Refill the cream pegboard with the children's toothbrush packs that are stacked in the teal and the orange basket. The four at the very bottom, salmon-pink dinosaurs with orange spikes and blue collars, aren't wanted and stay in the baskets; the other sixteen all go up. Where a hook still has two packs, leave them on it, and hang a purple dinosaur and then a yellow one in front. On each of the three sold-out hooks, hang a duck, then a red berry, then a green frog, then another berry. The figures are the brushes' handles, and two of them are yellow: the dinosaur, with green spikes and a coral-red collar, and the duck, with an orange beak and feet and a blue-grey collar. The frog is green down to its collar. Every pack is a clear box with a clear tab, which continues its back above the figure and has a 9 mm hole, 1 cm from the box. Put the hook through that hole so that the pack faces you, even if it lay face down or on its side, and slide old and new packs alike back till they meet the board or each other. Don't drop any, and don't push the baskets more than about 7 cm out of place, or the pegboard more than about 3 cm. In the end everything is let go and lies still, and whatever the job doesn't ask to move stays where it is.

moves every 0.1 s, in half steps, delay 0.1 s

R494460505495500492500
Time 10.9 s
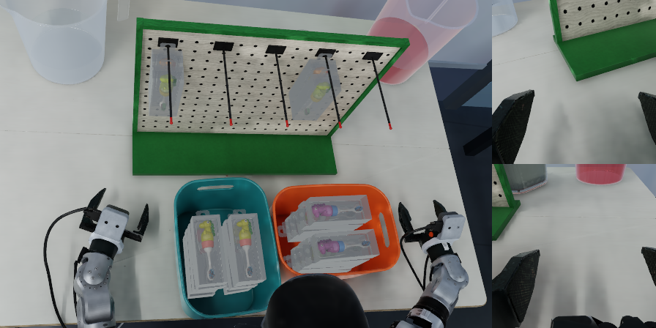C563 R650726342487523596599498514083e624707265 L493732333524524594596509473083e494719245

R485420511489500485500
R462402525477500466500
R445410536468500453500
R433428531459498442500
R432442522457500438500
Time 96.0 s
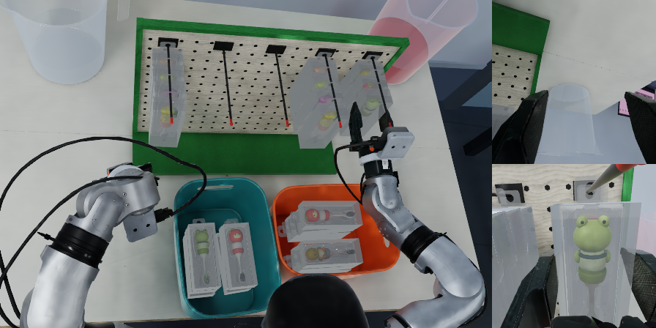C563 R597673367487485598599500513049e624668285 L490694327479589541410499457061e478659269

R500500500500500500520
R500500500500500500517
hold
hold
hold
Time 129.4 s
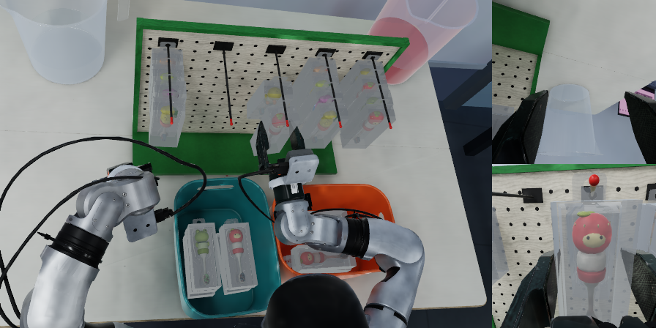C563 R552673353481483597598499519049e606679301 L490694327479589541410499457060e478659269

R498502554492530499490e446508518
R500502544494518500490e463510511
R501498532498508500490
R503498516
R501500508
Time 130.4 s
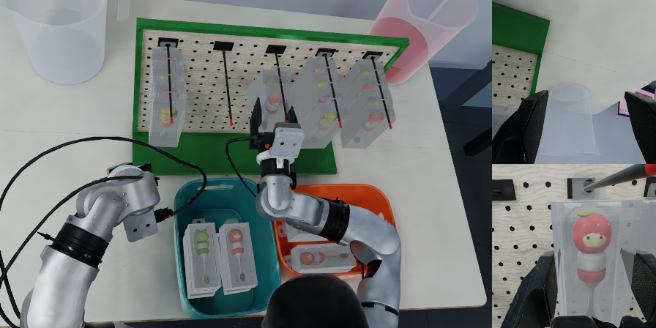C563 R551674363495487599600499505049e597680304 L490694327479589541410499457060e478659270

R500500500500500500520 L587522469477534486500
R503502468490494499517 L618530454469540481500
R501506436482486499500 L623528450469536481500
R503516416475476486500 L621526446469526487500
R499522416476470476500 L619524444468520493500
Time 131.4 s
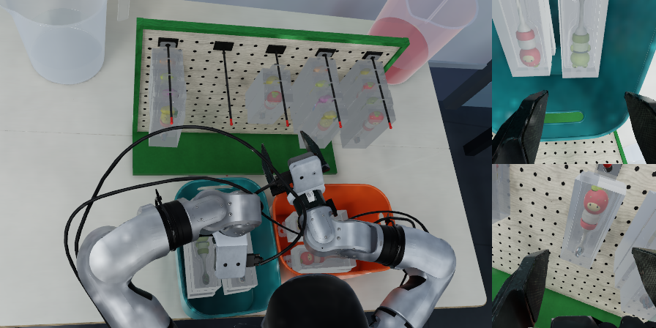C563 R556677344466512593587468536067e615670294 L532701310492599511401493487060e493653286

R531548460473458444500e543482445 L494508496494496501500
R543540469472464453500 L498504498
R550534474475470458500 Le507482491
R554530482475476464500 Le509478489
R557528485475478468500
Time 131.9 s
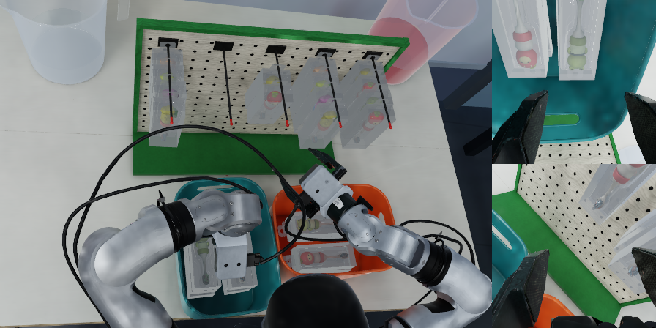C563 R565684337451543576557450566067e625664282 L532702310491599509401492485060e494650285

R561528489474480470492 L498504498
R567526492474482472492
R571528490474482472495
R575528488472482474500
R581528487472480472500 Le509482491
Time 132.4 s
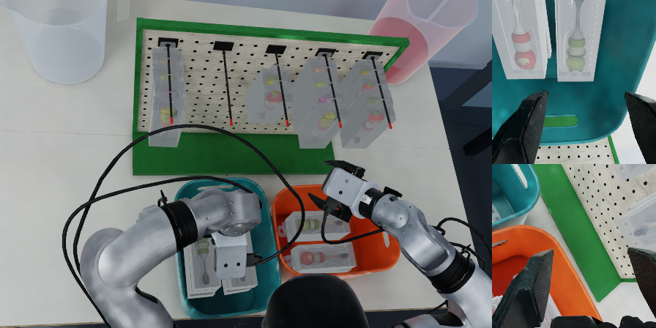C563 R576688334451564558536454581060e627663276 L531702309491599508402492485060e495649284

R588530485470478471500 Le509480489
R602534480465476467500
R612538477461474465500 L496504500
R580528485474484474500
R541518491487492487500
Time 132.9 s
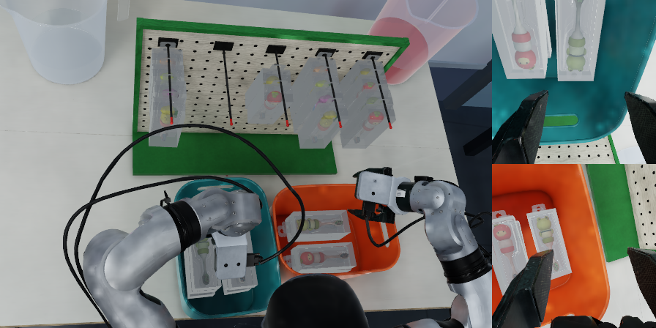C563 R596693330459586531509470595060e628664274 L531702309491599508402492485060e496647283

R510510495494498498500
R504508496
R504508498
R504508498
R502504498
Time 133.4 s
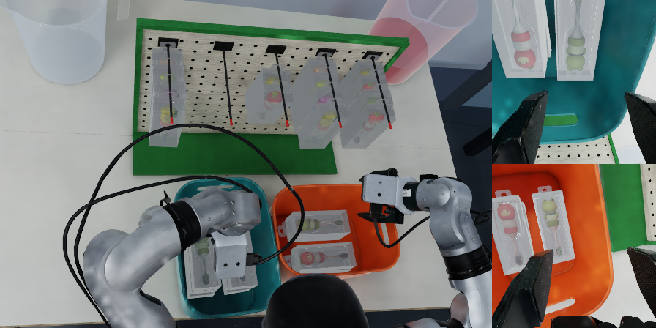C563 R599695329462589527505473596060e628664274 L531702309490599508402492485060e496647283

hold
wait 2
L500534502500504500500
L498570504500506500500
L496596502502506502500
L496600502
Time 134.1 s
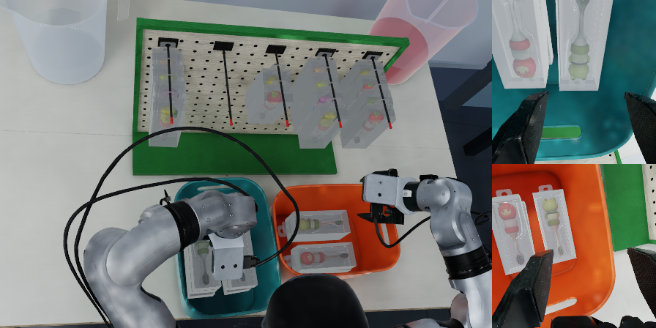C563 R599695329462589526505474596060e628664274 L531709309492599507401493486060e496649285

L498586502
L498576504
L498552504
L498538502
L498520500502504500460e495518508
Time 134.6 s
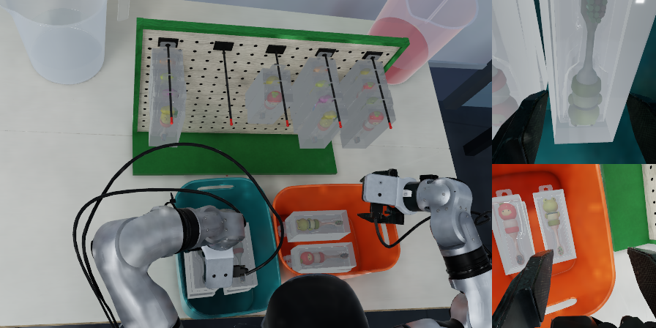C563 R599695329462589526506474596060e628664274 L531725310492599508401493486060e497656290

L500510498500504500460e496514504
L502502498502504500460
L500502498500504502460
L502502498500504502460
hold
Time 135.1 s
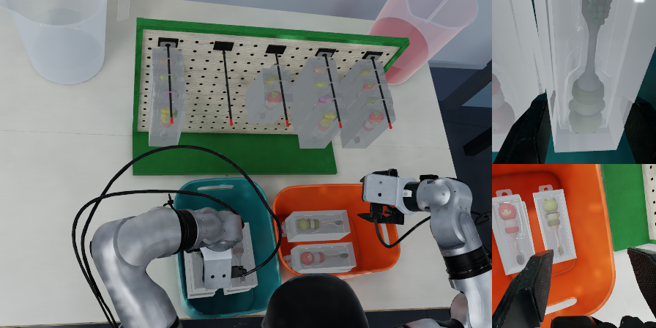C563 R599695329462589526506474596060e628664274 L531727310492599508401493486049e497657291

hold
hold
hold
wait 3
L498454498
L498404498
